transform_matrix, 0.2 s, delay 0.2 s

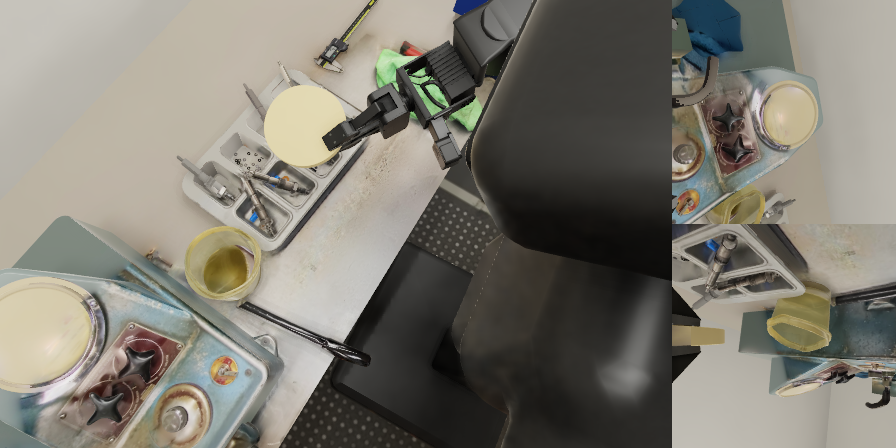R 311 -130 160, 57 79 -21, 3 24 97, 14. L 256 432 316, 77 -31 -56, -38 -93 -1, 107. Camera 164 143 726, 13 -26 -96, -88 -47 0
right matrix: -0.818 0.025 0.575 0.311 0.563 0.237 0.791 -0.130 -0.116 0.971 -0.209 0.160; gripper: 0.014
left matrix: 0.519 -0.379 0.766 0.256 -0.223 -0.925 -0.306 0.432 0.825 -0.012 -0.565 0.316; gripper: 0.107

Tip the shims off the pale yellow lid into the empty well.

right matrix: -0.802 0.027 0.597 0.202 0.596 0.102 0.796 -0.109 -0.040 0.994 -0.097 0.077; gripper: 0.000
